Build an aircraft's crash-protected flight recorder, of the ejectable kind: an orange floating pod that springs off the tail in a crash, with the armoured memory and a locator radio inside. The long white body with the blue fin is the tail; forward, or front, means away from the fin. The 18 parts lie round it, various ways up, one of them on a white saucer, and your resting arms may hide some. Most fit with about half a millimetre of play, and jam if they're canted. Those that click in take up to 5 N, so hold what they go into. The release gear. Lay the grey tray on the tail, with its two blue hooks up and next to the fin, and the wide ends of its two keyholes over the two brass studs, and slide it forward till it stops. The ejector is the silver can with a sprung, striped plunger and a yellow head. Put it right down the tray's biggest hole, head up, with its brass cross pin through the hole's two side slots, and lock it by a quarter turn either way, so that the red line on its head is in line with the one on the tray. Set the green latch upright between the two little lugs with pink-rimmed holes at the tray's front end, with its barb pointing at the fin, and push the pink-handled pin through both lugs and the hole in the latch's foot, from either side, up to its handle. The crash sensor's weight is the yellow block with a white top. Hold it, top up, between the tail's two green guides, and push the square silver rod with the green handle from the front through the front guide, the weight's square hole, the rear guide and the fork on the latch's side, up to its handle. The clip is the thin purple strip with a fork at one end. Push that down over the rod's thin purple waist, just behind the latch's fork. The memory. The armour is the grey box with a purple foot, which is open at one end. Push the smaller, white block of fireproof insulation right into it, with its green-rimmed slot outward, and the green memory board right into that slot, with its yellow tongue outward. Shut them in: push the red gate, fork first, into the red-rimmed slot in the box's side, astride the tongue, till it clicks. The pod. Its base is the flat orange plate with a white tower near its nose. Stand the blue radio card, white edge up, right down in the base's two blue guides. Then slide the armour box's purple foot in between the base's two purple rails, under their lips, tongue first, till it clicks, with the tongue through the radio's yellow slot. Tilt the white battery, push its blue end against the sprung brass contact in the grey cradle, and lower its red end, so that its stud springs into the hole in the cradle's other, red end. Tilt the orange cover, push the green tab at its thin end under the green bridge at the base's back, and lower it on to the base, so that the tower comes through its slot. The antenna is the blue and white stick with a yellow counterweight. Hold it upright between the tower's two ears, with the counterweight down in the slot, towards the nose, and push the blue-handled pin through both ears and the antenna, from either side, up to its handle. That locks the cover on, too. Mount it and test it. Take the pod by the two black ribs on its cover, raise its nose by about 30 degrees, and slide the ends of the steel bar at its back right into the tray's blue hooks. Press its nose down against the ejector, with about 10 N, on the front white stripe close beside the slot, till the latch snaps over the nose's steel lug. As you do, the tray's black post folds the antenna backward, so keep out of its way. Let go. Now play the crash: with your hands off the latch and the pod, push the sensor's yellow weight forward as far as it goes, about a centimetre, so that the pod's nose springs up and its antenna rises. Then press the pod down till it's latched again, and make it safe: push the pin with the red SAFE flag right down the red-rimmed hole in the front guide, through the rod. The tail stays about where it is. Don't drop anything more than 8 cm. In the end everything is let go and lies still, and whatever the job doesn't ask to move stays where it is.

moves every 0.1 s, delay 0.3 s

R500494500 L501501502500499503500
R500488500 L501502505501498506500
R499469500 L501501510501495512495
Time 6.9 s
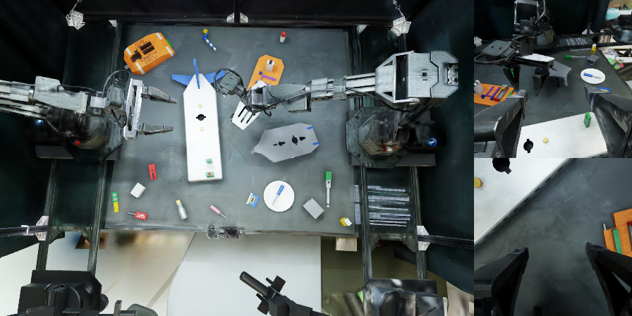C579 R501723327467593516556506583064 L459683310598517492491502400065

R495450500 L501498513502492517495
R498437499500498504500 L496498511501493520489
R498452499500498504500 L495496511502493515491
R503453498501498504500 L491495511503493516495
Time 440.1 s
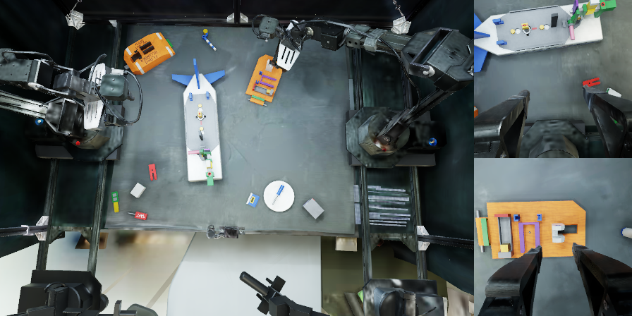C579 R530722372465593513534500594033 L431681312547588498496500400060

R499499501
hold
hold
R499502501
R498506501
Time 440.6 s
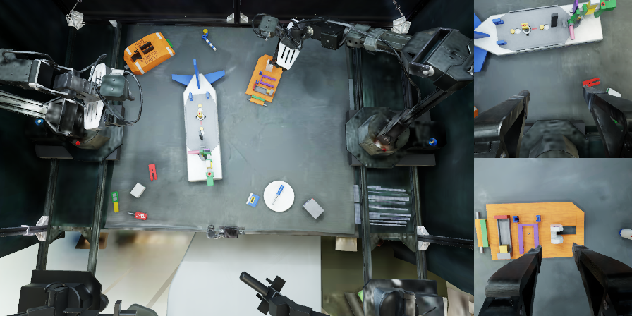C579 R530721372464592513535500594033 L431681312547588498496500400060

R497512502
R496517502
R497517501
R497515500
R498514499
R499512498
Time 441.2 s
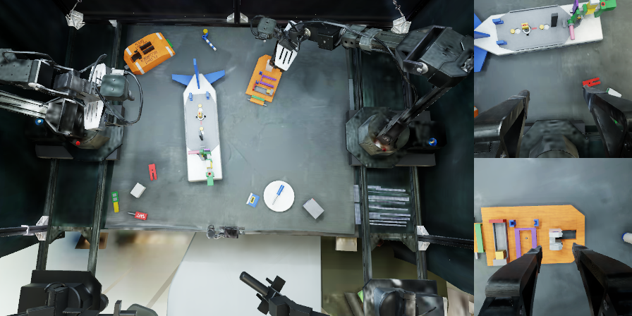C579 R528725373464592513535500594033 L431681312547588498496500400060

R500511498
R500511498
R501510497
R501508496
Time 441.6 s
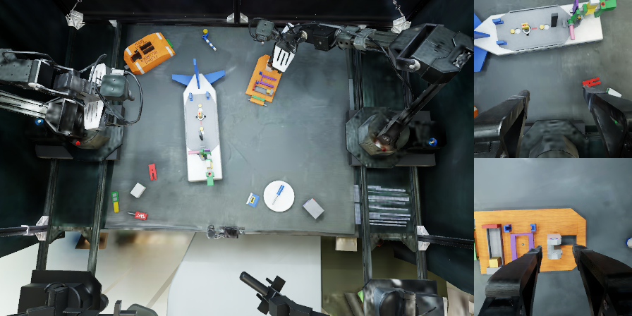C579 R527729374464592514535500594033 L431681312547588498496500400060

R501508496
R502507496
R502506495
R502504495
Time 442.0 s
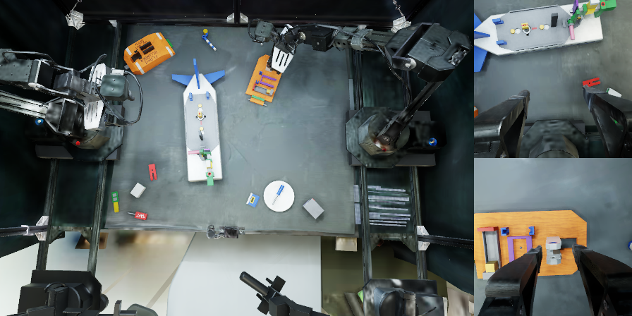C579 R527731375463592514535500594033 L431681312547588498496500400060

R502504495
R503503495
R502503495
R502503495
R502503495
R502503495
R502503495
R502503495
R501501497
hold
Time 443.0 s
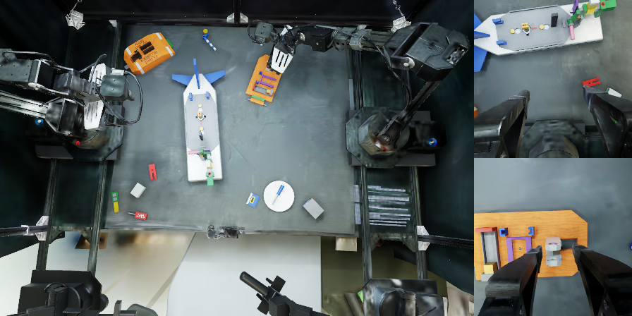C579 R527732375464592514535500594033 L431681312547588498496500400060

hold
hold
R500500499500500500467
R500500499500500500467
R499499500500500500481
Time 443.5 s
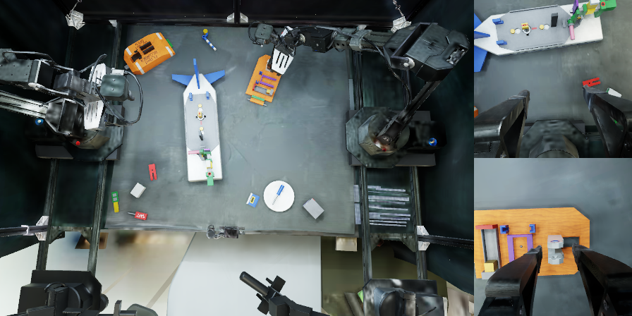C579 R527733374464592513535500594033 L431681312547588498496500400060

R500500500500500500484
R499499500500500500484
R500500500500500500484
hold
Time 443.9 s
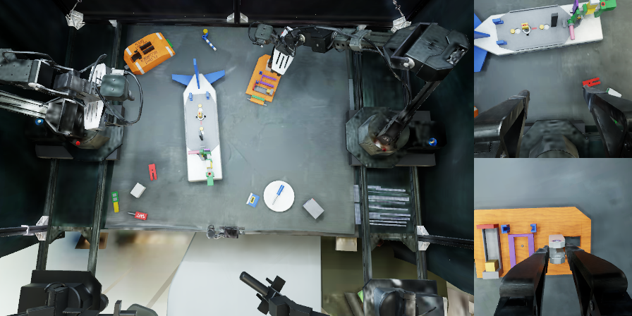C579 R527733374464592513535500594018 L431681312547588498496500400060

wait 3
R500497499
R500493499
R496483492500498500490
R493473486500497500490
R483472466501492501490
R475474451502489502490
R470480436501485502490
R471486428500483502490
R475491432500485501490
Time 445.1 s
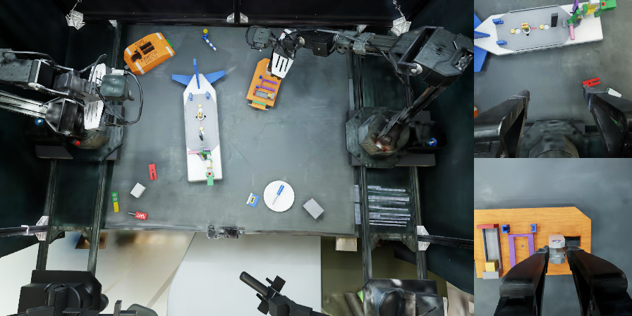C579 R525728366465593510529500596018 L431681312547588498496500400060

R478494438500486501490
R485501458500491501490
R491508476500495501490
R496509493
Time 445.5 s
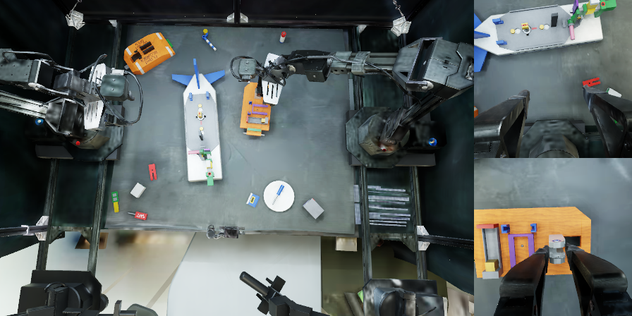C579 R515725342464593503509501600018 L431681312547588498496500400060

R498509500
R499506500
R500504500
R500503500
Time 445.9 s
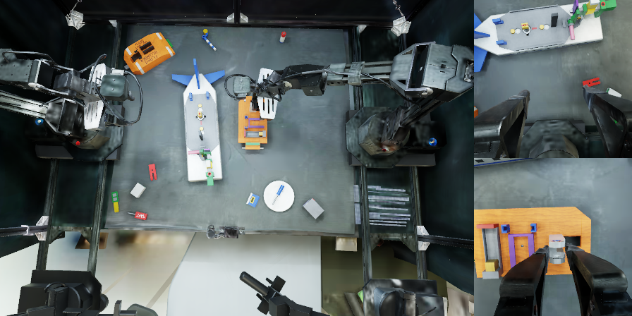C579 R512727333462593501502500600018 L431681312547588498496500400060

hold
hold
hold
hold
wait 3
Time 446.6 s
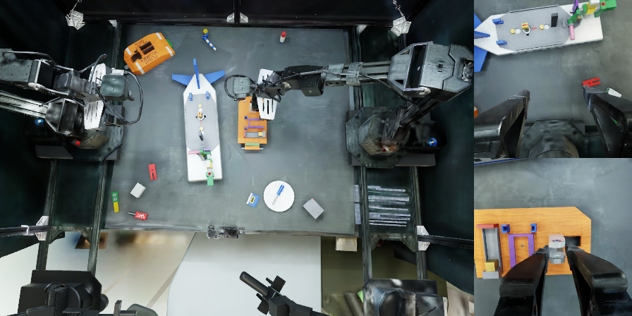C579 R512728333463593501503500600018 L431681312547588498496500400060

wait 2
R500501500
R500503500
R500506500
R500508500
R502510500
R502508499
R502506500
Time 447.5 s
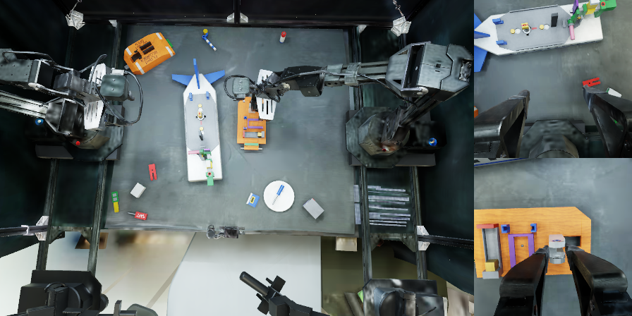C579 R511729333462593501503501600018 L431681312547588498496500400060

R502504499
R502503500
R502503499
hold
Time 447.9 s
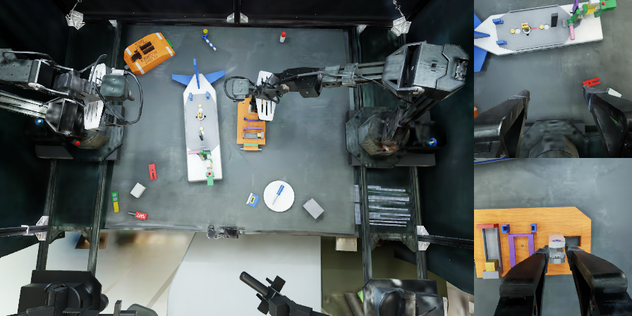C579 R511731333462593501504501600018 L431681312547588498496500400060

R502501500
R502501499
R502501499
R502501499
R502501499
R502501499
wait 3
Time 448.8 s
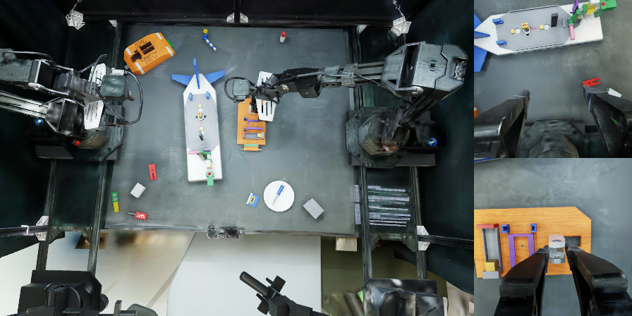C579 R511732333462593501503501600018 L431681312547588498496500400060

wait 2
R499501500
R500504500
R500506500
R500508500
R500506500
R500500500
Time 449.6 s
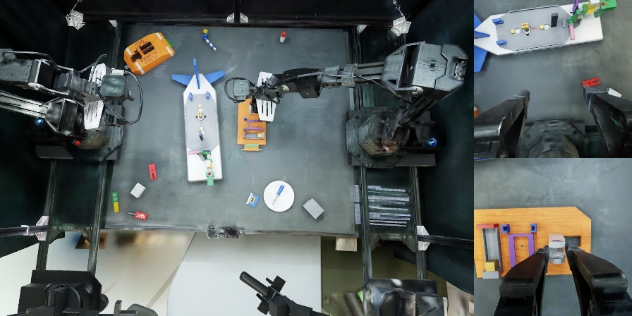C579 R511732333462593501503501600018 L431681312547588498496500400060

R500500500500500500490
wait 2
R500501500500500500520
R500501500500500500520
R500501500500500500515
hold
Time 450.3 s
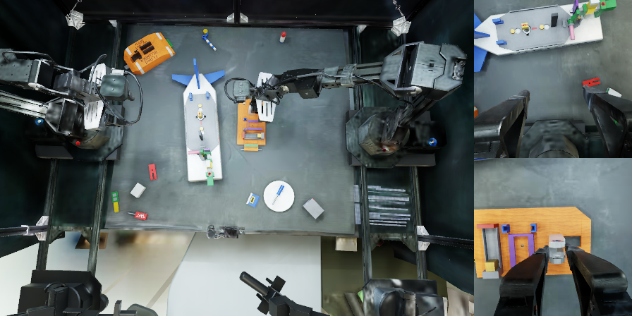C579 R511733333462592501503500600019 L431681312547588498496500400060

hold
hold
hold
R501498500
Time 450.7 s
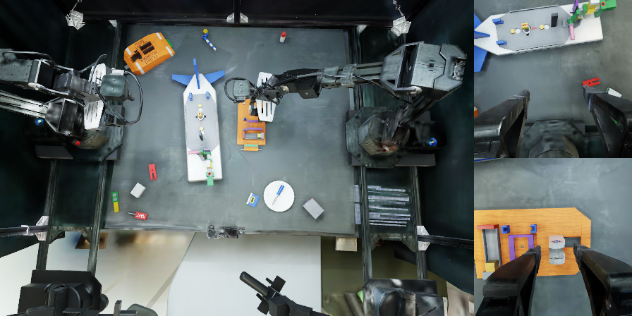C579 R511733333461592501503500600036 L431681312547588498496500400060

R502496500
R505488500
R508480500
R510471496499501500500
R510466492
R507475473496504496500
R502486455493505493500
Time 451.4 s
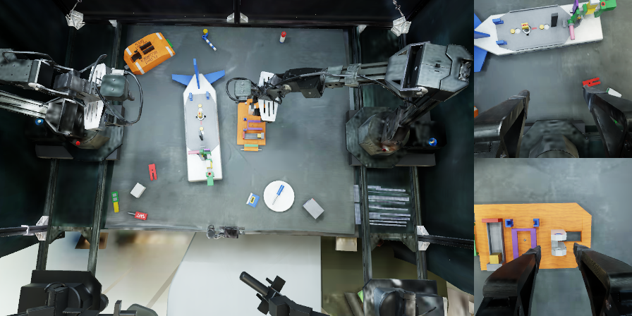C579 R513730332463593500502501600036 L431681312547588498496500400060

R497496439492505491509
R493499433493506491509
R493504431494507489512
R493505431496507489508
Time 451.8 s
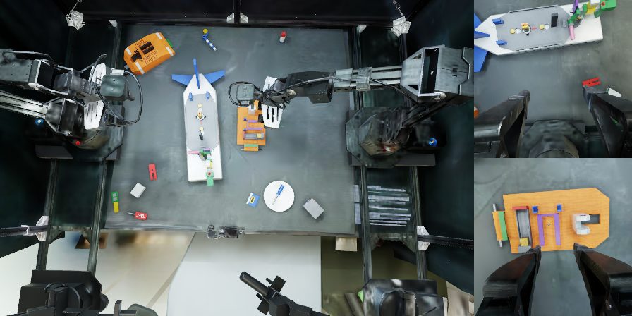C579 R516724322469595496509507599038 L431681312547588498496500400060

R492506431498508489508
R492506431500508489505
R492506432502509490500
R492505431503510490500
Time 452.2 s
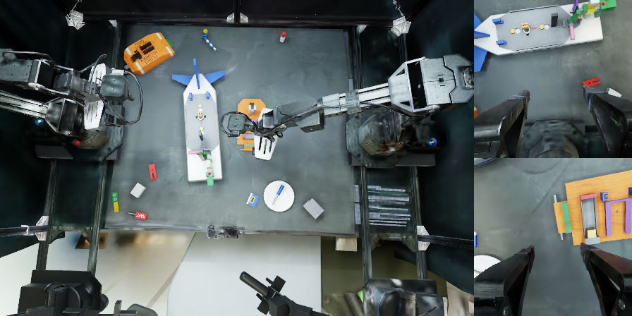C579 R515726297482598491520512597052 L431681312547588498496500400060

R493505436504510492500
R494504440505510493500
R494501459504507496500
R495499476503504498500
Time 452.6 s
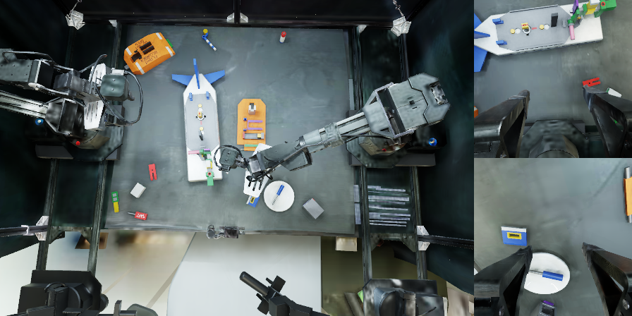C579 R513729272495600495534507594056 L431681312547588498496500400060

R493496492502503501500
R493495499
R494495500
R494495500
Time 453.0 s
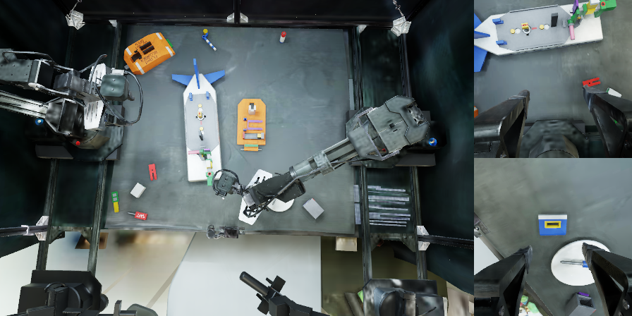C579 R513731258501600499541500591056 L431681312547588498496500400060

R495495500
R495495500
R495495500
R495495500
R495495500
R496496499
R497498499
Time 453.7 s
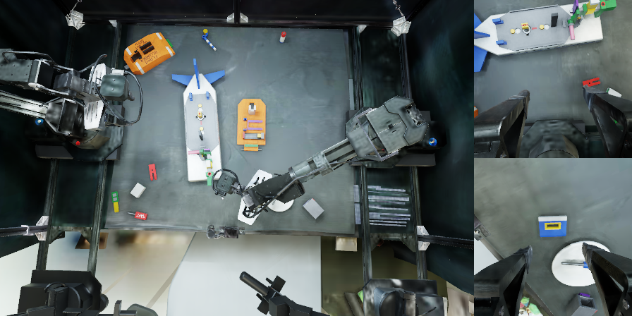C579 R513731258501600500542500591056 L431681312547588498496500400060

hold
hold
hold
R499502500
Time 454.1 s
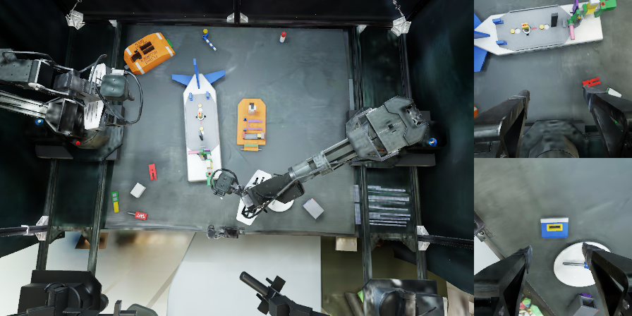C579 R512730258500600500542500591056 L431681312547588498496500400060

R500506500
R500514500
R501519501
R502520502
R504519502
R504516503
R504514502
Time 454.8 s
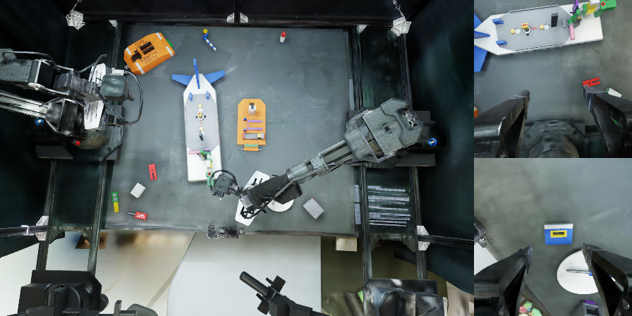C579 R510734257498600499542501591056 L431681312547588498496500400060

R505513503
R505513503
R505510503
R504509503
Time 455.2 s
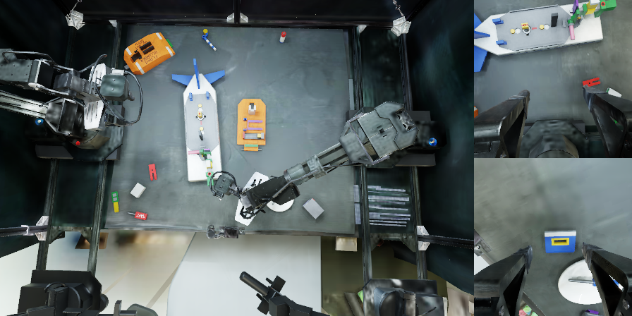C579 R510738257498600499542501591056 L431681312547588498496500400060

R505509503
R505508503
R504505503
R504504503
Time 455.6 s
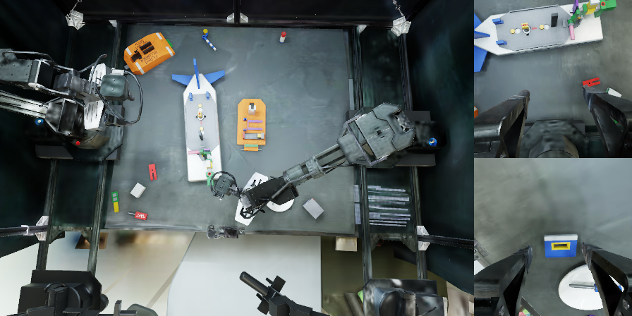C579 R510740257498600499542501591056 L431681312547588498496500400060

R504504503
R504504503
R504504503
R504504503
R504503503
R504502503
R503502502
R503502502
R503502502
R503502502
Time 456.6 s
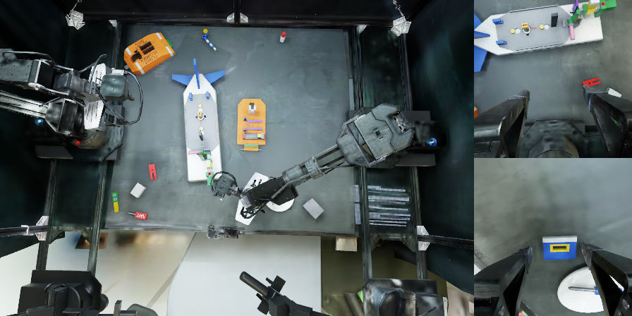C579 R511742257499600500542501591056 L431681312547588498496500400060

R502501502
R503501502
R502502502
R501500502
R501500502
R501500502
R501500501
hold
hold
hold
R501500502
R501501501
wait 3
R501502501
R501502501
hold
hold
R499503501
R500502500
R500502500
R500502501
R500501501
hold
R500500500499500499460
R500500501499500499460
R500500500500499500460
R499501500500499500464
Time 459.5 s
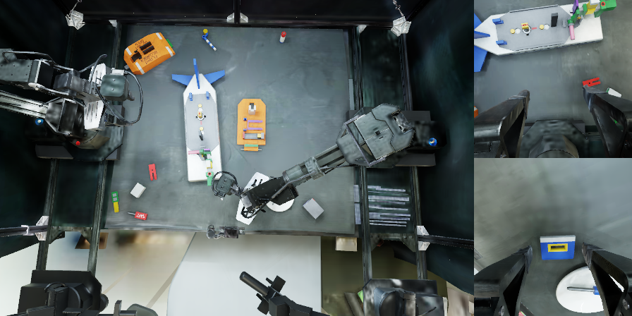C579 R511742258499600500542500591049 L431681312547588498496500400060

R499501500500499500464
R499500501500499500464
hold
R499502500
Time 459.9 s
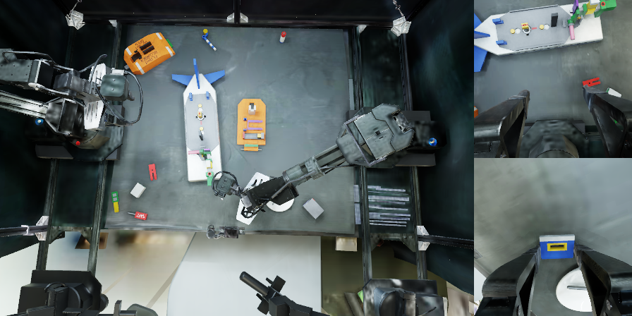C579 R512742258500600500543500590037 L431681312547588498496500400060

R499504500
R499505500
R500500500500500500490
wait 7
R500498500
R500494500
R503485505500501500490
R505475510500502501490
R513473529500507502490
R520476544499511503490
R526483557499515503490
R530488563500516502490
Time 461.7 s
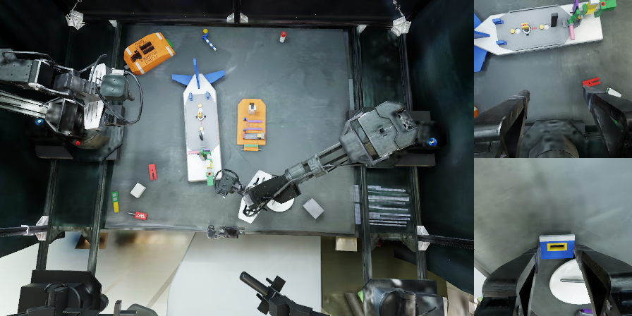C579 R514740259502600501543499590037 L431681312547588498496500400060

R533491564500518502490
R534492563500520502490
R535493563500522502490
R535494563501523502490
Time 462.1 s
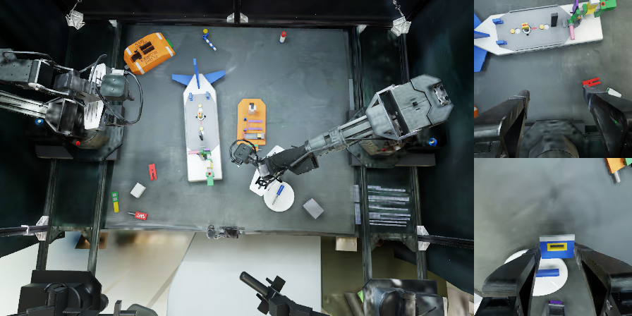C579 R525735280501600501558499581037 L431681312547588498496500400060

R533498558501523501490
R530501553501522501490
R521508536500516501490
R512514521500510501490
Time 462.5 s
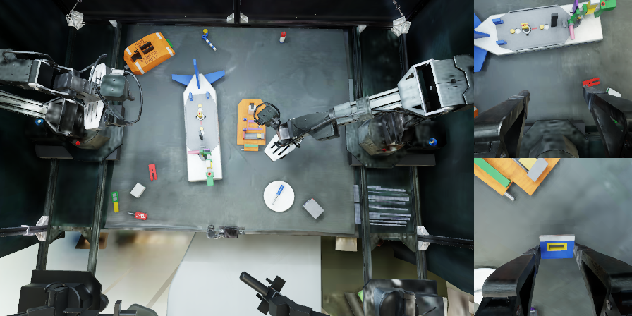C579 R536733299500600501575499566037 L431681312547588498496500400060

R505513507500504500490
R503511502
R502508501
R502506501
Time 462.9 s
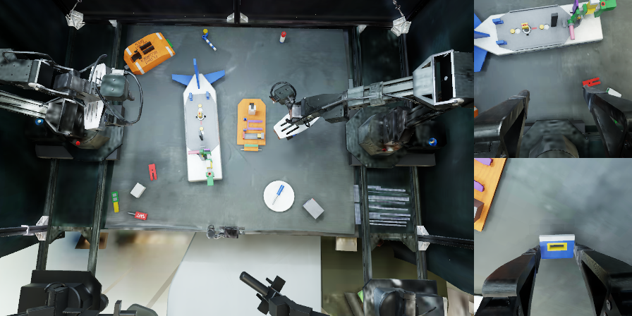C579 R545735314498600502587500549037 L431681312547588498496500400060

R502504501
R502504501
R502504501
R502504501
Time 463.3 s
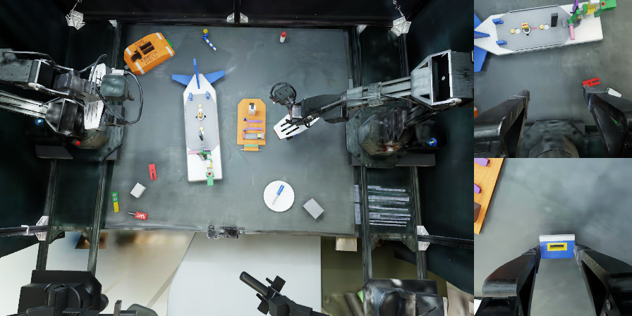C579 R545736314498600502587501549037 L431681312547588498496500400060

R502504501
R502504501
R502504501
R502504501
R502503501
R501502500
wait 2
R501503500
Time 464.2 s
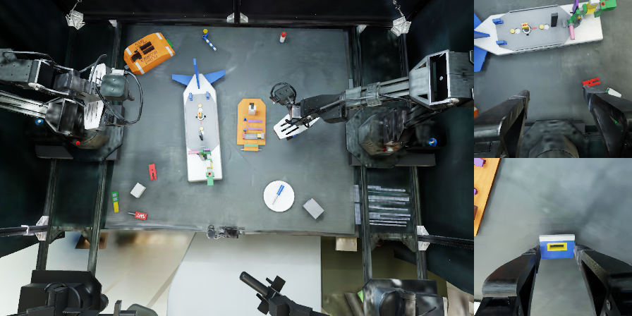C579 R545737314499600502588500548037 L431681312547588498496500400060

R500504500
R500507500
R500508500
R501508500
R500506500
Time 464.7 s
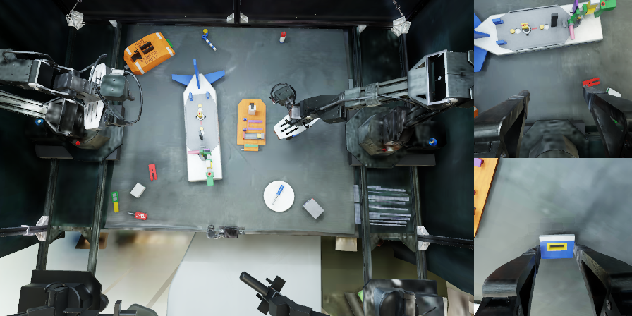C579 R545738314499600502588500548037 L431681312547588498496500400060

R501505500
R501504500
R501502500
hold
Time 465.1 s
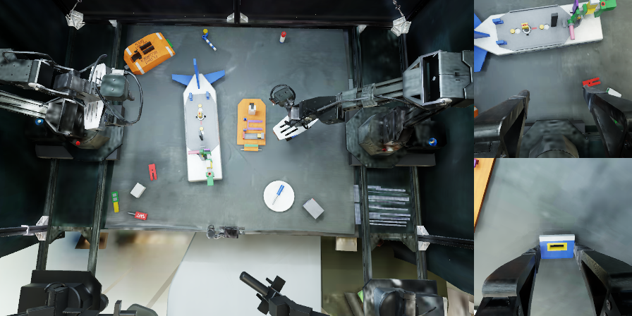C579 R545740314499600502588500548037 L431681312547588498496500400060

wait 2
R500503500
R500505500
R500506500
R501507500
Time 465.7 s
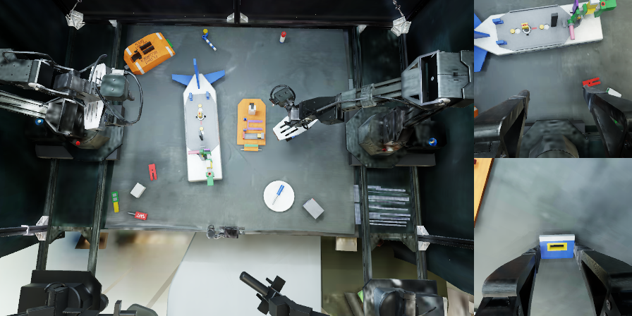C579 R545741314499600502588500548037 L431681312547588498496500400060

R500500500
R500500500
R501500500
R501499500
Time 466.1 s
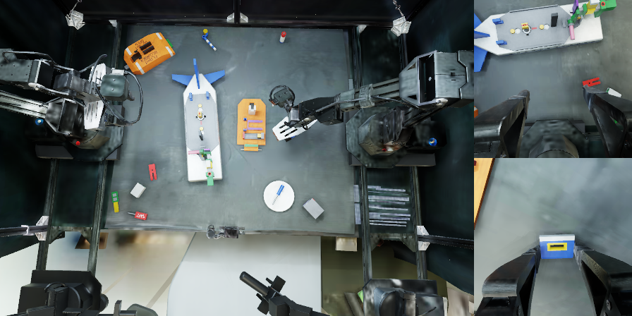C579 R545742314499600502588500548037 L431681312547588498496500400060

R501498500
R500497500
R499496500
R498496500
R497495500
R497495500
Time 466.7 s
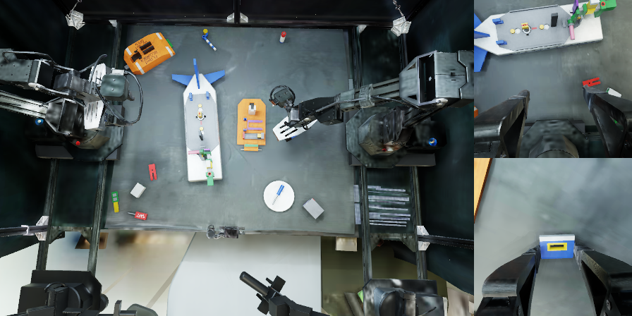C579 R545742314500600502588499548037 L431681312547588498496500400060

R496495500
R495495500
R495495500
R495495500
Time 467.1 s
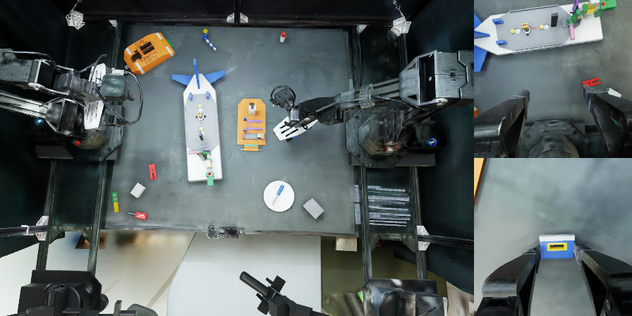C579 R546742314501600502588498548037 L431681312547588498496500400060

R495496500
R496497500
R496497500
R496497500500500502520
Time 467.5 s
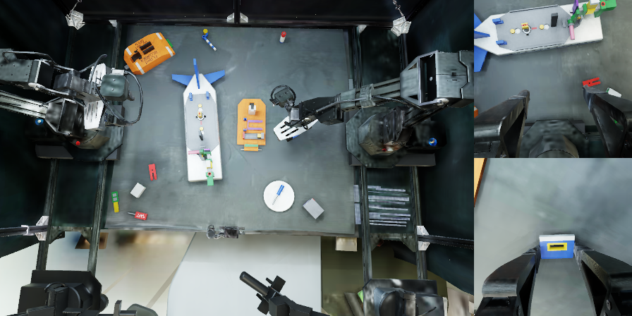C579 R546742314501600502588498548037 L431681312547588498496500400060

R496497500500500502520
R496497500500500502517
R497498500
R497498500
R497498500
R497498500
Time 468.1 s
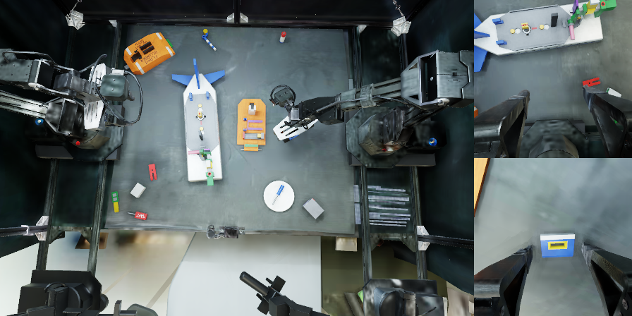C579 R546741314500600502588499548055 L431681312547588498496500400060

R498495500
R498493500
R498485500
R498478499500499500500
R498474500498492498500
R499473500497486496500
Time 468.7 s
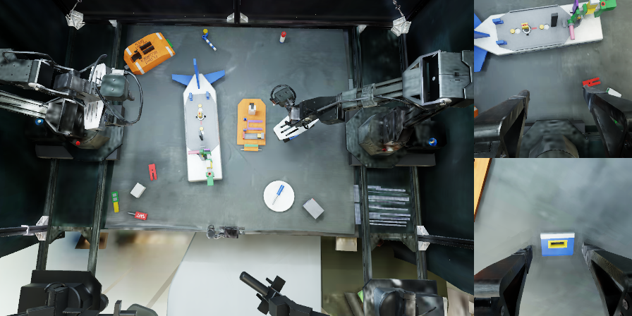C579 R546740314500600502588499548056 L431681312547588498496500400060

R502480501494477494500
R503485501492471492500
R504491502489468492500
R504494501487467492500
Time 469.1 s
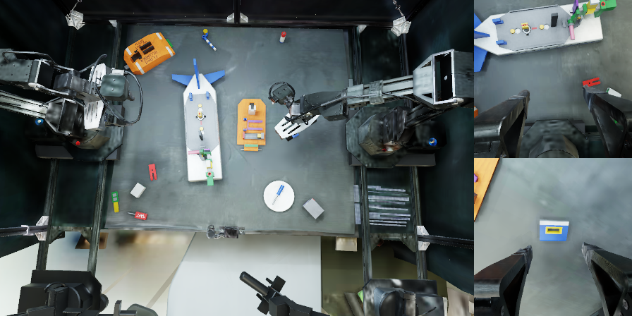C579 R547733314505600500581496558056 L431681312547588498496500400060

R504496500485467493500
R503496500484468494500
R502497499483468495500
R501497498481469496500
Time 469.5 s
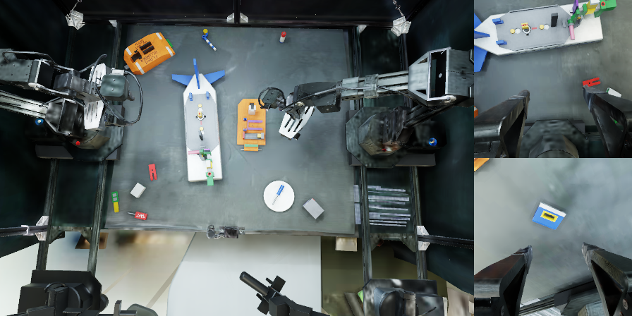C579 R549729315517598490550500587056 L431681312547588498496500400060

R501497498479470498500
R500497499478470500500
R500497499477471501500
R499497498476472502500
